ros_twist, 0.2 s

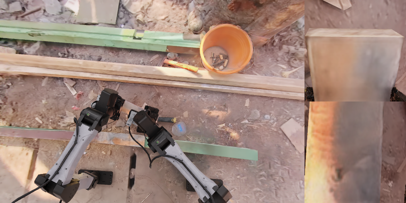R 357 37 167, 47 31 -83, 87 -31 38, 88. L 401 168 164, 35 -12 -93, 87 -32 37, 62. Camera 285 -26 914, 19 4 -98, 6 -100 -3

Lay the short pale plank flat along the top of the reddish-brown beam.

right_twist: {linear: {x: -0.047, y: -0.044, z: 0.080}, angular: {x: -0.02, y: 0.03, z: -0.01}}
right_gripper: {position: 0.088}
left_twist: {linear: {x: 0.024, y: 0.114, z: 0.020}, angular: {x: 0.00, y: 0.00, z: -0.01}}
left_gripper: {position: 0.021}
